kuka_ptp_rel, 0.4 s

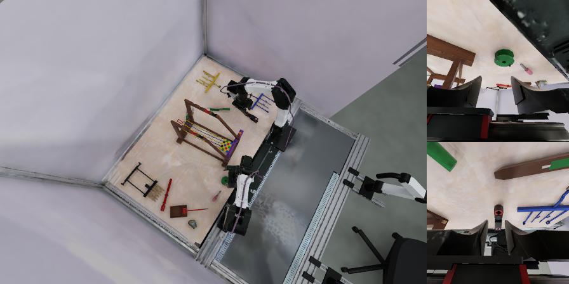R joints -3 103 70 -64 0 5, 252 -311 56, -14 3 -99, -14 -99 -1, 41. L joints -73 80 47 -57 -14 71, 131 136 73, 23 7 -97, -57 82 -7, 72. Camera 128 300 1298, 15 -24 -96, -84 -54 1

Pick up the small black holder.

R: PTP_REL {A1 -0.01, A2 0.01, A3 -0.12, A4 0.15, A5 0.04, A6 -0.02}
R: GRIP(42.2)
L: PTP_REL {A1 -0.27, A2 0.29, A3 0.05, A4 -0.04, A5 -0.34, A6 -0.13}
L: GRIP(71.7)
